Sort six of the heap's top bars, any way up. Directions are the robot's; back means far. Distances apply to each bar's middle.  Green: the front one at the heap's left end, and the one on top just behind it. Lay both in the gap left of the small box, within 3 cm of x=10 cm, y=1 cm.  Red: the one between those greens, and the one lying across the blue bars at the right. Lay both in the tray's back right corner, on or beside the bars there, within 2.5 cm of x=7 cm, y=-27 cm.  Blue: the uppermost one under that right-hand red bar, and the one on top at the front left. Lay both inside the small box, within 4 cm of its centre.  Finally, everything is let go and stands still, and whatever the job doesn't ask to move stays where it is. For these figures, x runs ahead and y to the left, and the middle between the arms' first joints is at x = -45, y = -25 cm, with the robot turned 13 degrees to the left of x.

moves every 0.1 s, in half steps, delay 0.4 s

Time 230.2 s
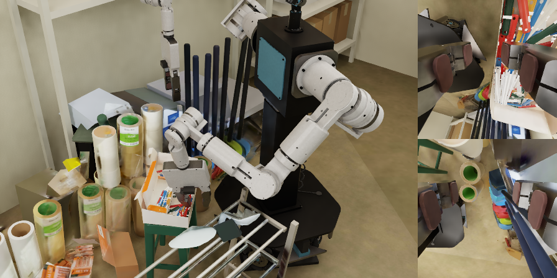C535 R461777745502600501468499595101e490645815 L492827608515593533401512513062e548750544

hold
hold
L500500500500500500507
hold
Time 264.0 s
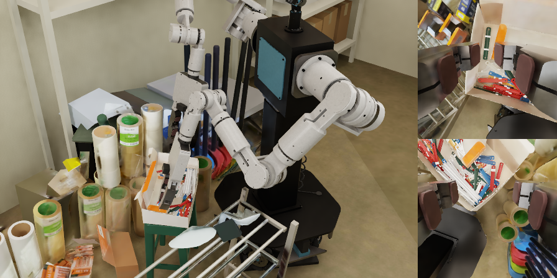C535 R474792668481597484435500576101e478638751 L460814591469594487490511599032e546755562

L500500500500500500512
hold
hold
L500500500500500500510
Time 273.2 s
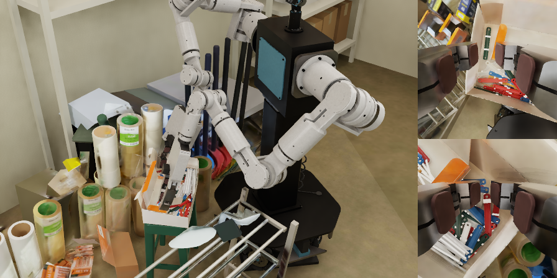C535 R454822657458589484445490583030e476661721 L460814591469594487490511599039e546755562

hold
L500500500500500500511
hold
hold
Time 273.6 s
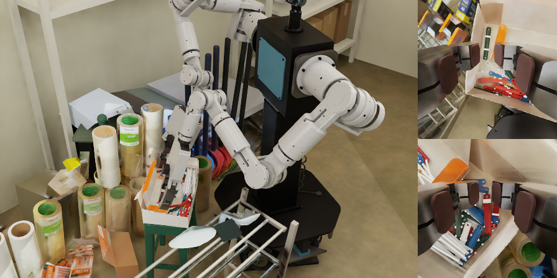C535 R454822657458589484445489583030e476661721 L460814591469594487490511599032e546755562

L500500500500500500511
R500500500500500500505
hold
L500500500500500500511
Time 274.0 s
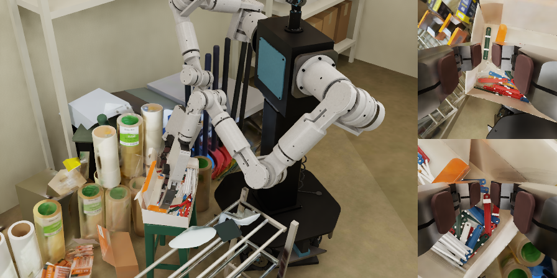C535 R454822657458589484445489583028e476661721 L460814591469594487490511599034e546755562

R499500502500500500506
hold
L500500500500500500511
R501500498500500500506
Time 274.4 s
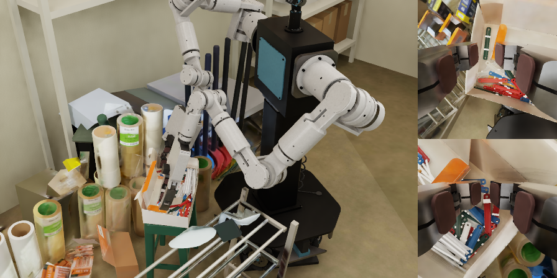C535 R454822657458589484445489583029e476661721 L460814591469594487490511599038e546755562

hold
L500500500500500500511
R500500500500500500505
hold
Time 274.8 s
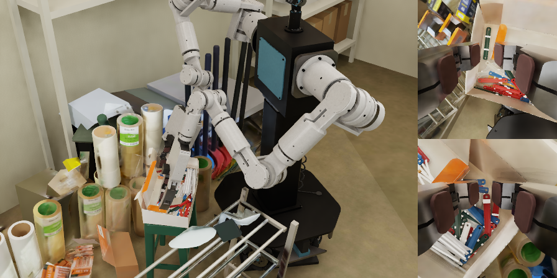C535 R454822657458589484445490583032e476661721 L460814591469594487490511599032e546755562

L500500500500500500512
R500500500500500500505
hold
L500500500500500500511
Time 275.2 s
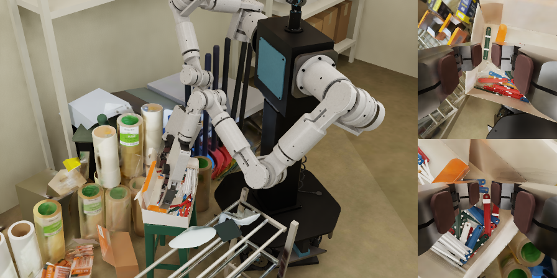C535 R454822657458589484445489583027e476661721 L460814591469594487490511599034e546755562

R500500500500500500505
hold
L500500500500500500511
R500500500500500500505
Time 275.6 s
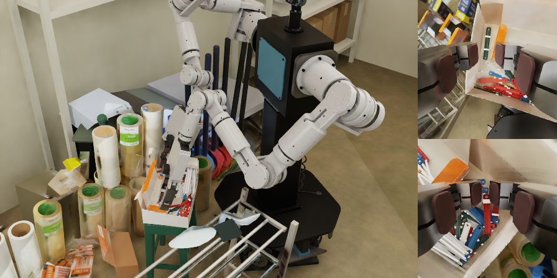C535 R454822657458589484445489583028e476661721 L460814591469594487490511599039e546755562

hold
L500498500500500500511
R500500500500500500505
hold
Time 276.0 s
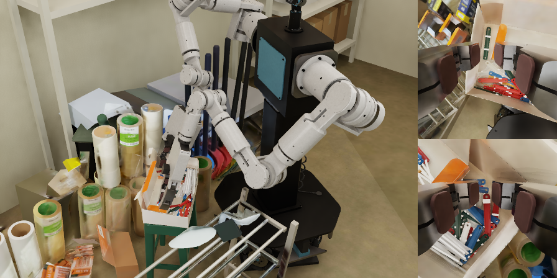C535 R454822657458589484445489583032e476661721 L460814591469594487490511599032e546755562

L500500500500500500511
hold
hold
L500500500500500500511
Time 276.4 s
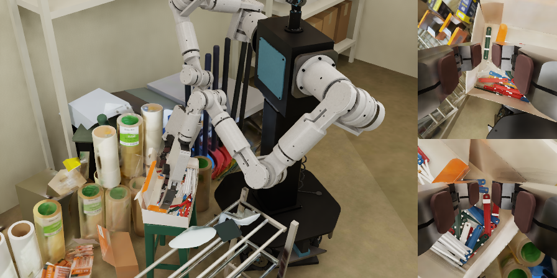C535 R454822657458589484445489583029e476661721 L460814591469594486490511599034e546755562

hold
hold
L500500500500500500511
hold
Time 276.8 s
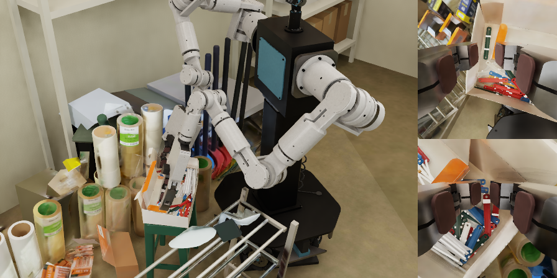C535 R454822657458589484445489583028e476661721 L460814591469594486490511599038e546755562

hold
L500502500500500500512
hold
hold
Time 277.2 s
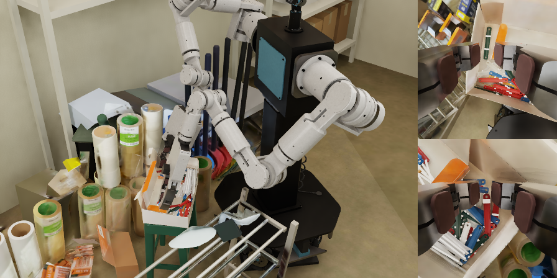C535 R454822657458589484445489583032e476661721 L460814591469594486490511599032e546755562

L500498500500500500510
hold
hold
L499500502500500500512
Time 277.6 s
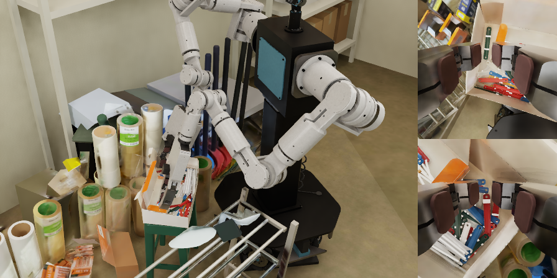C535 R454822657458589484445489583029e476661721 L460814591469594486490511599035e546755562

hold
hold
L500502500500500500511
hold
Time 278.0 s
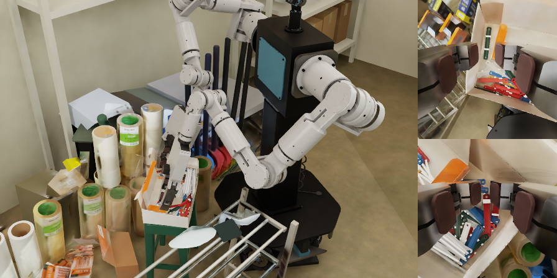C535 R454822657458589484445489583028e476661721 L460814591469594486490511599038e546755562

hold
L501498498500500500511
R499502502500500500506
R499504504500500500506
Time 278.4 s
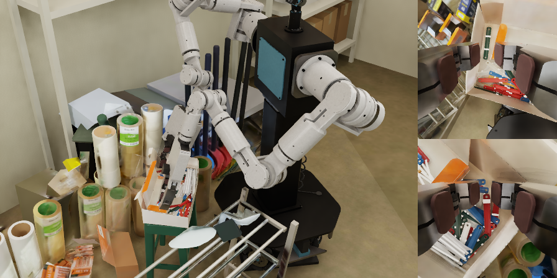C535 R454822657458589484445489583031e476661721 L460814591469594486490511599032e546755562

R499504504e477524521 L500500500500500500511
R499502504e471530528
R501504504
R499502504 L500500500500500500511
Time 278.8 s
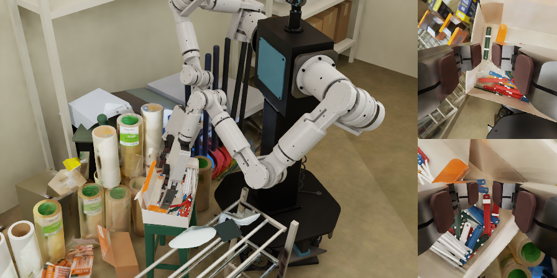C535 R454822657458589484445489583033e475662722 L460814591469594486490511599035e546755562

R499502502
R500504500e481526517
R500506500e478532520 L500502500500500500511
R501508503
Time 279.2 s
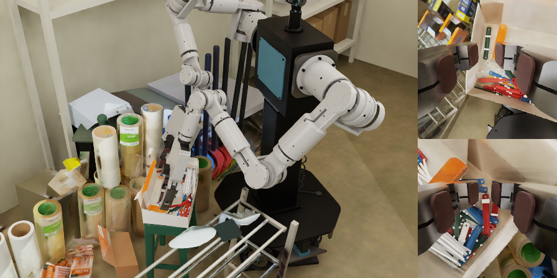C535 R453823657458589483445490583033e472666725 L460814591469594486490511599038e546755562

R501504503
R500504500 L500500500500500500511
R500504500e487522512
Re486524516
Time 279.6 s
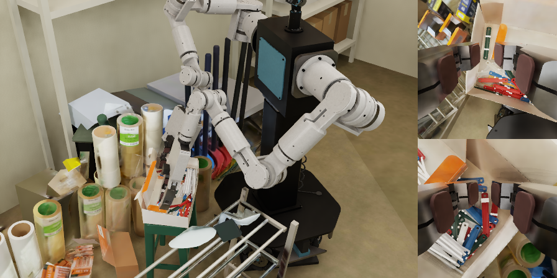C535 R453824658458589484445489583033e469669727 L460814591469594486490511599032e546755562

R502504501 L500500500500500500511
R500504500
hold
L500500500500500500512
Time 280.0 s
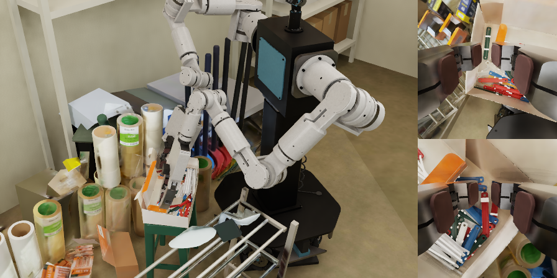C535 R453825658458589484445489583033e468672728 L460814591469594487490511599034e546755562

hold
hold
L500500500500500500511
hold
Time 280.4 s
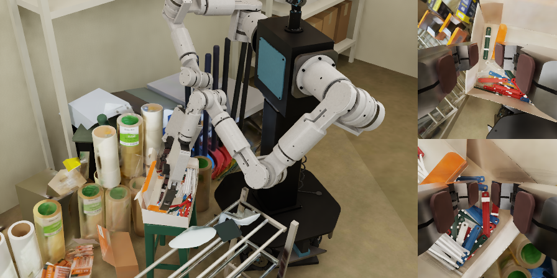C535 R454825658458589483444489582033e467673729 L460814591469594487490511599038e546755562

hold
L500500500500500500511
hold
hold
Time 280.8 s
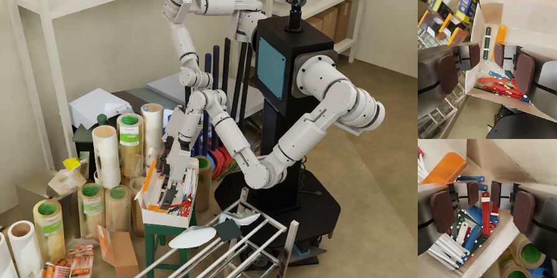C535 R454825658458589483444489582033e467673729 L460814591469594487490511599033e546755562

L500500500500500500511
hold
hold
L500500500500500500511
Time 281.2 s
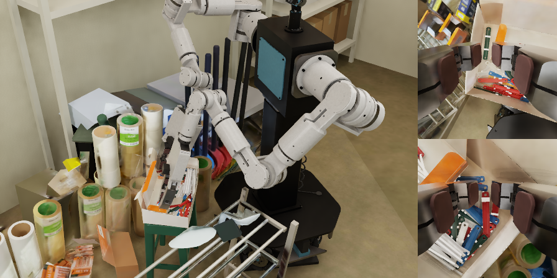C535 R454825658458589483444489582033e467673729 L460814591469594487490511599035e546755562

hold
hold
L500500500500500500511
hold
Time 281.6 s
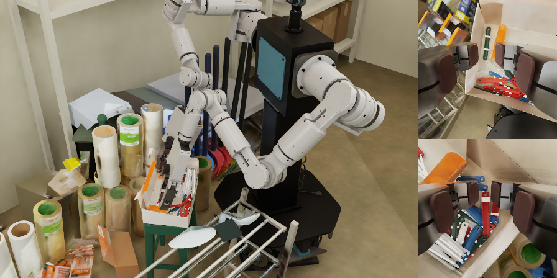C535 R454825658458589483444489582033e467673729 L460814591469594487490511599038e546755562

hold
L500500500498500499511
hold
hold
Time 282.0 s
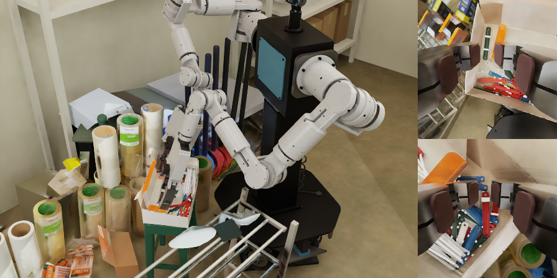C535 R454825658458589483444489582033e467673729 L460814591469594487490511599032e546755562

L500498500500500500511
hold
hold
L500500500502500501511
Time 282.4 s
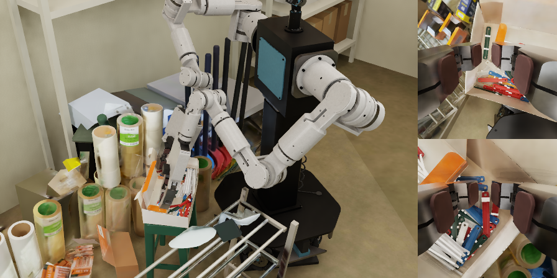C535 R454825658458589483444489582033e467673729 L460814591470594486490511599034e546755562

hold
hold
L500500500500500500511
hold
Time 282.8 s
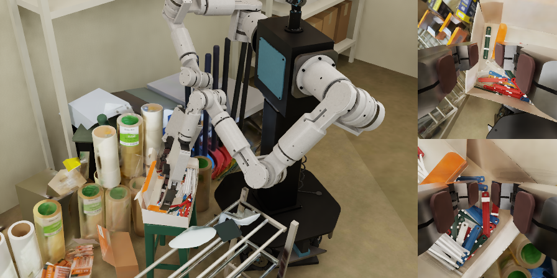C535 R454825658458589483444489582033e467673729 L460814591470594486490511599038e546755562

hold
L500500500500500500511
hold
hold
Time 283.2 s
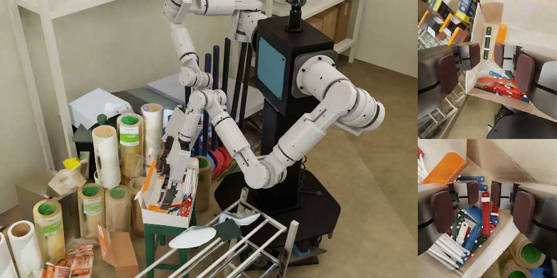C535 R454825658458589483444489582033e467673729 L460814591469594486490511599032e546755562

L500500500500500500511
hold
hold
L500500500500500500511
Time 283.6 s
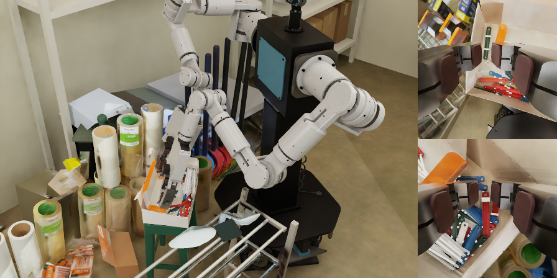C535 R454825658458589483444489582033e467673729 L460814591469594486490511599034e546755562

hold
hold
L500500500500500500512
hold
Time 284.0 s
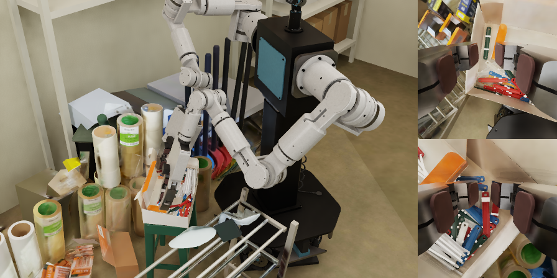C535 R454825658458589483444489582033e467673729 L460814591469594486490511599038e546755562

hold
L500500500500500500511
hold
hold
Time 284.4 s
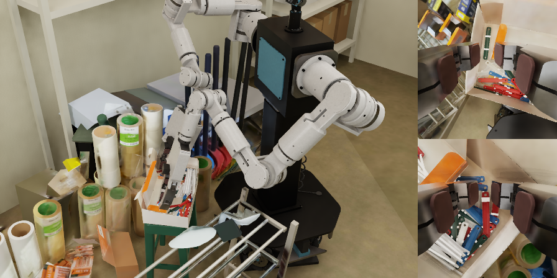C535 R454825658458589483444489582033e467673729 L460814591469594486490511599033e546755562

L500500500500500500511
hold
hold
L500500500500500500511
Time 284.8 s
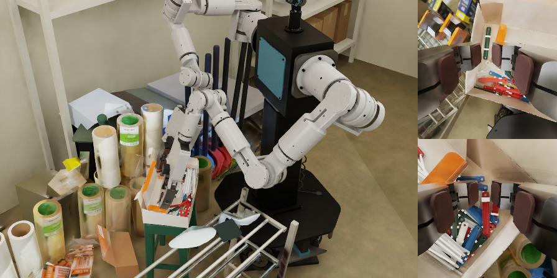C535 R454825658458589483444489582033e467673729 L460814591469594486490511599035e546755562

hold
hold
L500502500500500500511
hold
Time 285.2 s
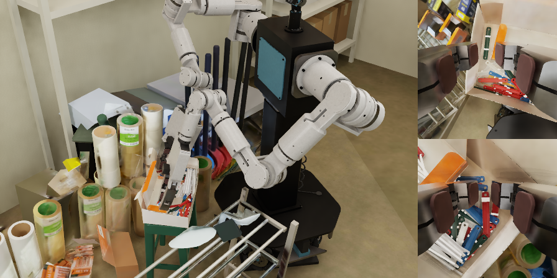C535 R454825658458589483444489582033e467673729 L460814591469594486490511599039e546755562

hold
L500500500500500500511
hold
hold
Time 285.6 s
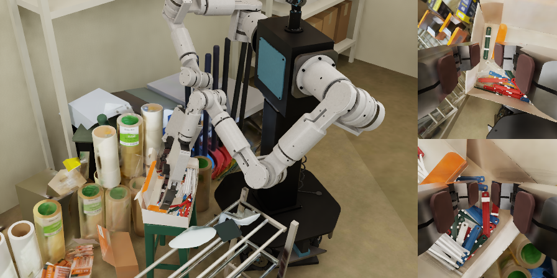C535 R454825658458589483444489582033e467673729 L460814591469594486490511599032e546755562

L500500500500500500511
hold
hold
L500500500500500500511
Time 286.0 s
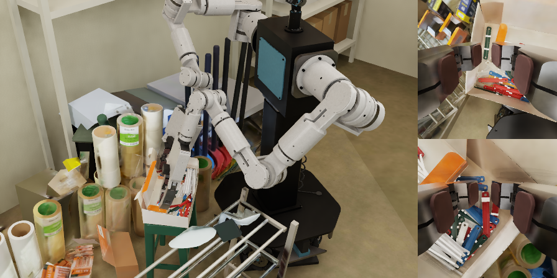C535 R454825658458589483444489582033e467673729 L460814591469594486490511599034e546755562

hold
hold
L500500500500500500512
hold
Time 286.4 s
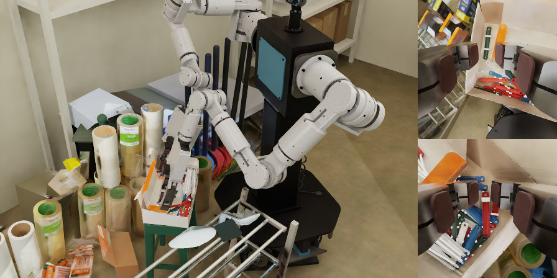C535 R454825658458589483444489582033e467673729 L460814591469594486490511599038e546755562

hold
L500500500500500500511
R500500500500500500495
R500500500500500500495
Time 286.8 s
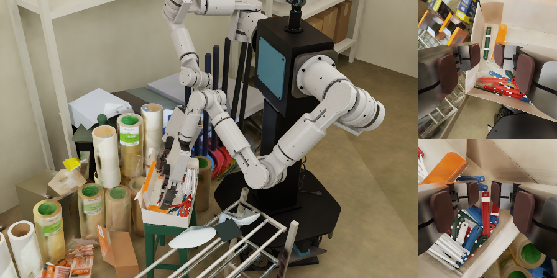C535 R454825658458589483444489582033e467673729 L460814591469594486490511599033e546755562

R501500498500500500495 L500500500500500500511
R500502500500500500495
Re490520511
R502502501e489522513 L500500500500500500511
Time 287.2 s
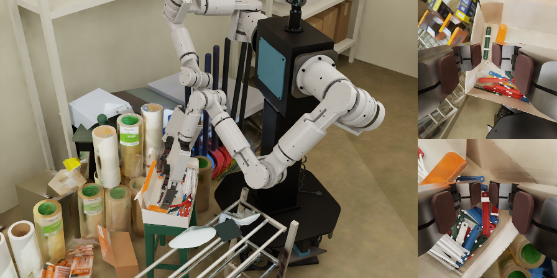C535 R454825658458589483444489582024e467673729 L460814591469594487490511599035e546755562

R502504501
hold
L500500500500500500511
R502502501
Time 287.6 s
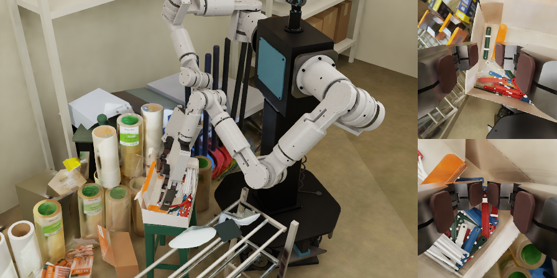C535 R453825658458589484445489583018e466675729 L460814591469594487490511599038e546755562

Re495512507
Re495512507 L500500500500500500511
hold
hold
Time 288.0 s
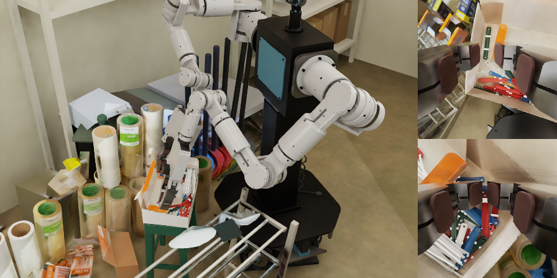C535 R453825657458589483444489582018e466676730 L460814591469594487490511599032e546755562

L500500500500500500511
hold
hold
L500500500500500500512
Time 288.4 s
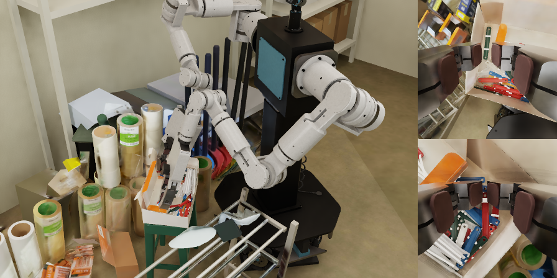C535 R453826657458589483444489582018e465678731 L460814591469594487490511599034e546755562

hold
hold
L500500500500500500510
hold
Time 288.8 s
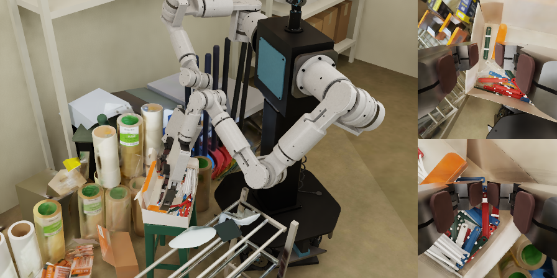C535 R453826657458589483444489582018e465678731 L460814591469594486490511599038e546755562

hold
L500500500500500500512
hold
hold
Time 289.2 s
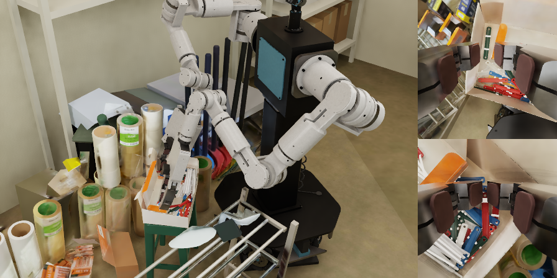C535 R453826657458589483444489582018e465678731 L460814591469594486490511599032e546755562

L500500500500500500510
hold
hold
L500498500500500500512
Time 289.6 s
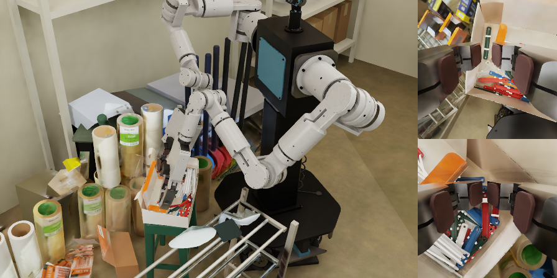C535 R453826657458589483444489582018e465678731 L460814591469594486490511599035e546755562

L500500500
hold
L500500500500500500511
hold
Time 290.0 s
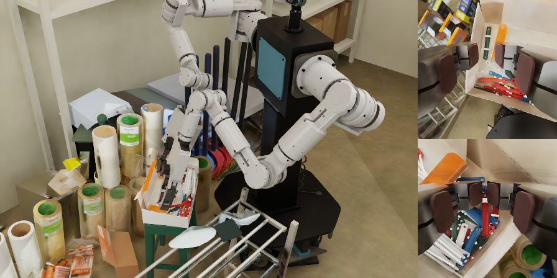C535 R453826657458589483444489582018e465678731 L460814591469594486489511599038e546755562

hold
L500500500500500500511
hold
hold
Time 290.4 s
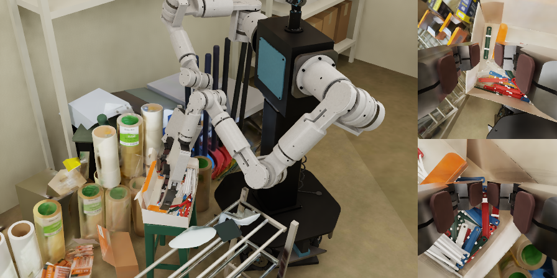C535 R453826657458589483444489582018e465678731 L460814591470594486489511599032e546755562

L500500500500500500511
hold
hold
L500500500500500500511
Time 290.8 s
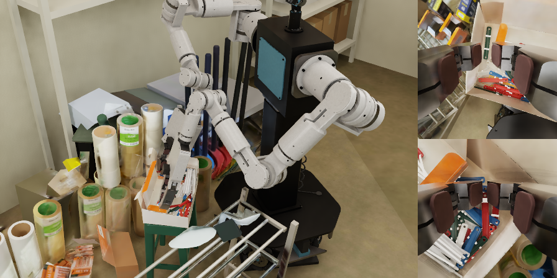C535 R453826657458589483444489582018e465678731 L460814591470594486489511599034e546755562

hold
hold
L500500500500500500511
hold
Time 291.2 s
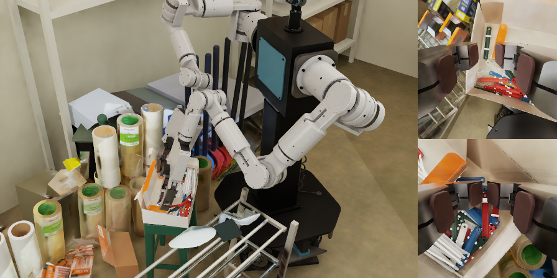C535 R453826657458589483444489582018e465678731 L460814591469594486489511599038e546755562

hold
L500500500500500500512
hold
hold
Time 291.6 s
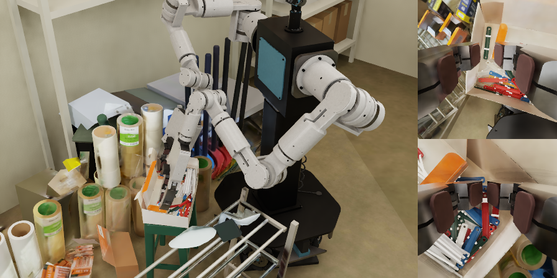C535 R453826657458589483444489582018e465678731 L460814591469594486489511599031e546755562

L500500500500500500511
hold
hold
L500500500500500500511
